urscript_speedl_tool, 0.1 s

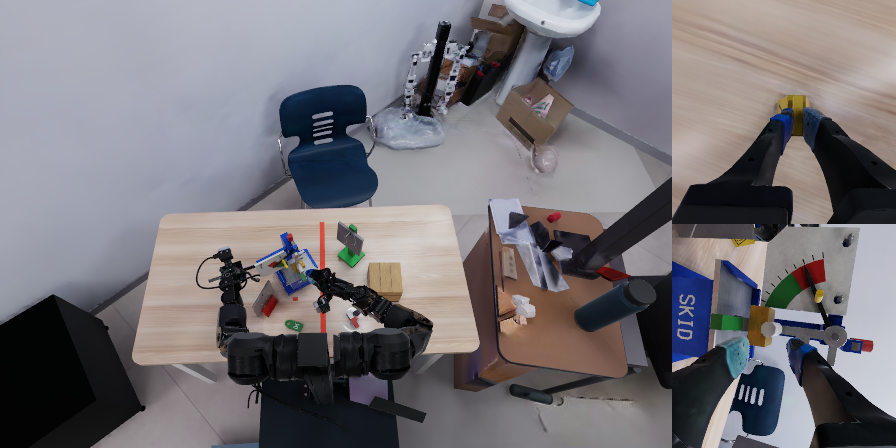R -94 1195 494, -85 21 48, -19 -98 10, 30. L -381 1308 571, -23 77 60, 94 1 35, 7. Camera 1368, 0 87 50, 100 0 0

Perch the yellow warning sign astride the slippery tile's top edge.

speedl(in_tool([0.000, 0.000, 0.000, 0.00, 0.00, 0.00]), a=5) # right
rq_move(174) # right
speedl(in_tool([0.009, 0.004, -0.010, -0.03, -0.02, -0.03]), a=5) # left
rq_move(255) # left
